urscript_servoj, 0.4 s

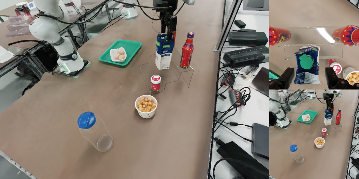R joints -1 27 14 -78 -7 103 -22, 678 116 290, -2 -1 -100, 59 -81 0, 64. Camera 841 -538 648, -35 56 -75, 91 41 -11
servoj([-0.0104, 0.4709, 0.2407, -1.3679, -0.1215, 1.8028, -0.3842])
rq_move(0)

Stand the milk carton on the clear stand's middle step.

servoj([-0.0288, 0.3872, 0.2406, -1.3513, -0.1022, 1.6963, -0.4163])
